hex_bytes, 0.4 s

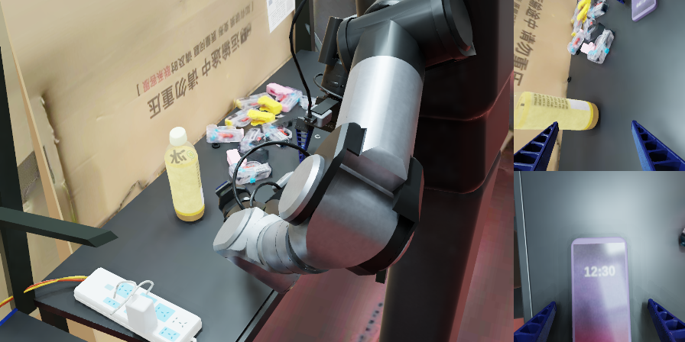R 132 895 1246, -27 88 -39, -83 0 56, 86. L -26 791 979, -5 41 91, 60 74 -31, 69. Camera 919, 0 59 81, 100 0 0

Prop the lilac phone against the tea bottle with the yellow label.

7D2800856800800800356800800800800800800569
